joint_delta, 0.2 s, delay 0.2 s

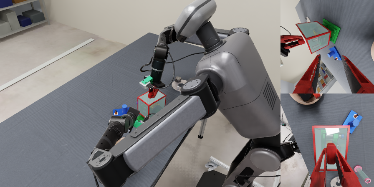R joints 34 166 -50 -17 -83 42, 300 12 175, 7 24 -97, 96 -28 0, 20. L joints -9 108 -43 26 24 112, 306 176 138, 23 -76 -61, 8 64 -76, 51. Camera -140 808 906, 42 -66 -63, -84 -54 0

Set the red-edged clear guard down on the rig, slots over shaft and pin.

R466496495472491486480 L500500500500500500501
